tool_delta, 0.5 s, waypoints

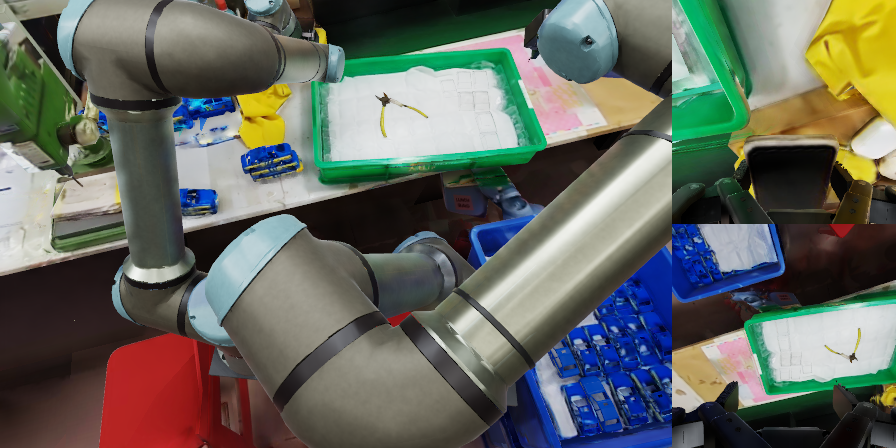R 324 444 536, 6 88 48, -99 1 12, 88. L -148 755 989, 9 82 57, -99 -1 17, 75. Camera 873, -5 87 49, 100 5 0

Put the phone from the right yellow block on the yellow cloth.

L514499451506486506460
